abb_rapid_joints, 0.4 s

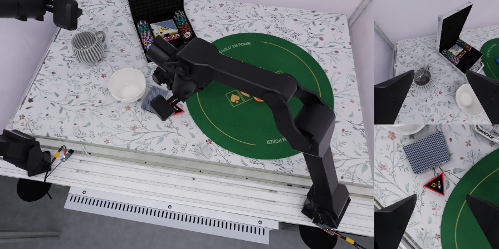R joints -2 127 111 -62 1 8, 235 19 71, 12 18 -98, 80 -59 -1, 82. L joints 51 69 75 -45 0 0, 340 321 275, 74 -18 -64, -24 -97 0, 86. Camera -112 -67 694, 40 7 -91, 16 -99 -1
T_ROB_R: MoveAbsJ [-2.4,126.9,111.5,-62.0,1.2,7.7], vmax, fine, tool0;
T_ROB_R: g_MoveTo 82.5;
T_ROB_L: MoveAbsJ [50.7,69.5,74.6,-45.2,0.3,0.2], vmax, fine, tool0;
T_ROB_L: g_MoveTo 86.0;

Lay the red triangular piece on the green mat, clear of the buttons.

T_ROB_R: MoveAbsJ [0.1,132.2,115.0,-60.2,1.2,7.6], vmax, fine, tool0;
T_ROB_R: g_MoveTo 82.6;
